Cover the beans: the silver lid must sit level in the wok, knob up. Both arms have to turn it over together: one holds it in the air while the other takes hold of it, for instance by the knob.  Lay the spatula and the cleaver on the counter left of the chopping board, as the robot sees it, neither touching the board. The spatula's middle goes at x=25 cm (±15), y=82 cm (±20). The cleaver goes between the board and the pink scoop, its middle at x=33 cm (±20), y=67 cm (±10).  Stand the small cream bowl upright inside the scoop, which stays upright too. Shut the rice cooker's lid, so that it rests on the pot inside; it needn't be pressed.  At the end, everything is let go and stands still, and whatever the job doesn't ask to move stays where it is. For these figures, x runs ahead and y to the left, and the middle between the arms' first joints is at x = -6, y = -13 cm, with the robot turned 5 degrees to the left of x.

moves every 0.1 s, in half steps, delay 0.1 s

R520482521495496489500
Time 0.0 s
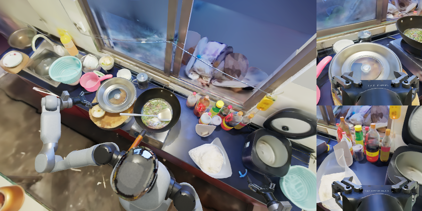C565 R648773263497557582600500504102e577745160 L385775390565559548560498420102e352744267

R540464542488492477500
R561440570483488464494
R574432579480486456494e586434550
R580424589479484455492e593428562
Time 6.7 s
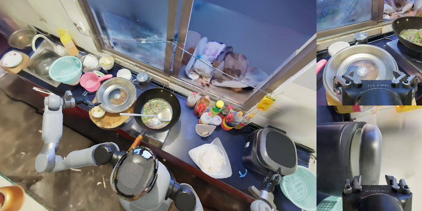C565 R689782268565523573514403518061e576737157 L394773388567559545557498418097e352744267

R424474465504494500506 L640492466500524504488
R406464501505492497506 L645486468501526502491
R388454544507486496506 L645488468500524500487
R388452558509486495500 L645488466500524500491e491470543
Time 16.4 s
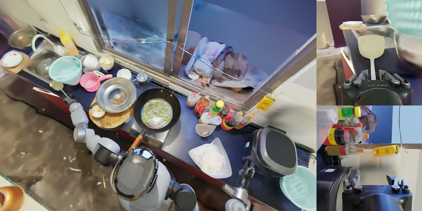C565 R642762282552510585505401508068e549737147 L279841434433534566570500571029e377777316

hold
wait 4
L519480484
L535460464
L558440464502506504500
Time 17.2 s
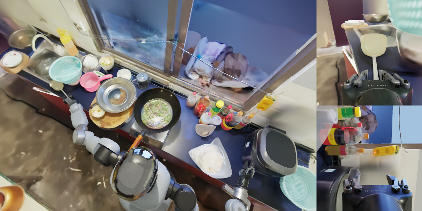C565 R642762282552510585505401508068e549737147 L281841427432536564569501572029e375779306

L567424472503510505500
L582424467498520514500
L593424459496530522500
L604428453494538528500
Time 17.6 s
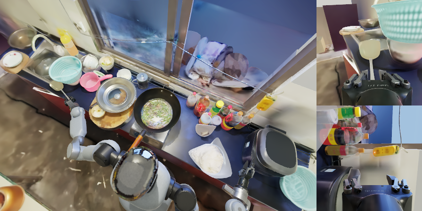C565 R642762282552510585505401508068e549737147 L295828418437531571577509563029e369778282

L609426450493542530500
L612426451492544533506
L613428449491544534506
L613430449491542534507e490430402
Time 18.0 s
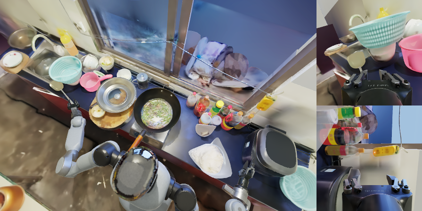C565 R642762282552510585505401508068e549737147 L316815407454524586587532537034e364767258

L612432447491542531500e496426410
L612432447491542531500
L609432446491544534500
L616442445491544534500
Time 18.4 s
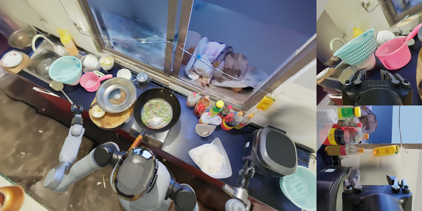C565 R642762282552510585505401508068e549737147 L338803395476522594583555508037e363750241

L615450443490544537500
L621464442489546539505
L624474443488546542505e517426455
L626494444487548545500e523448461
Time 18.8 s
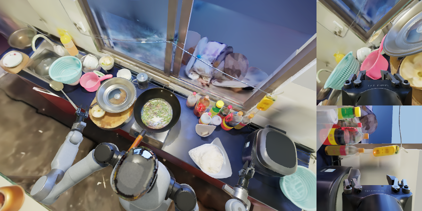C565 R642762282552510585505401508068e549737147 L361796382500527596561576478041e364731231

L626502448488548547500
L624518452489546548500
L626528453489546548500e515486481
L613532458491540543500e519510477
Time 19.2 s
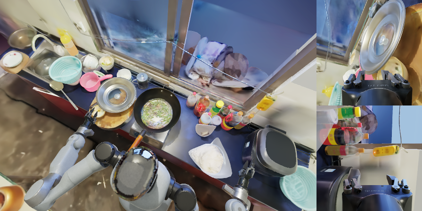C565 R642762282552510585505401508068e549737147 L386800371520540589518588457042e366722227

L595522467494534537500
L570516475493524526500
L549512482495516516500e513520486
L527506491497510508500e517532480
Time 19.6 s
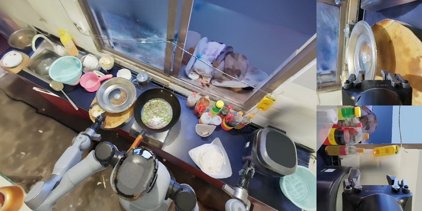C565 R642762282552510585505401508068e549737147 L400805365527549583491587452042e368722225

L509500500
hold
hold
hold
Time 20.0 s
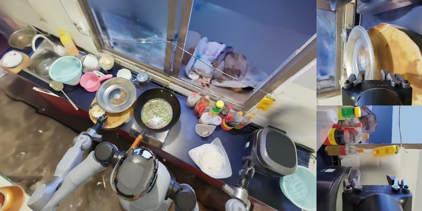C565 R642762282552510585505401508068e549737147 L401805365528549583490587452042e369727224

L504510521501498502500
L507524539501496502500
L513530547501496502500e480566535
L510532546499494503500e482566539
L511530548499494503500
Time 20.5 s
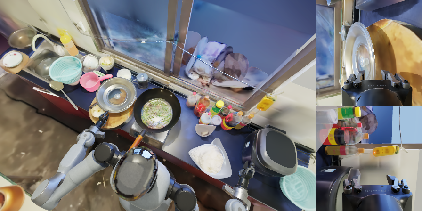C565 R642762282552510585505401508068e549737147 L402809374523549584490587452042e366735230

L511530548502494504500
L508528541
L508526534498496501500
L503514519
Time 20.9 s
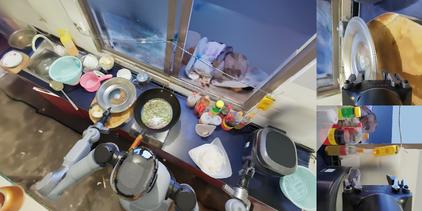C565 R642762282552510585505401508068e549737147 L404814382520548585490587453042e363744237

L503506505
L499504498
L499504498
hold
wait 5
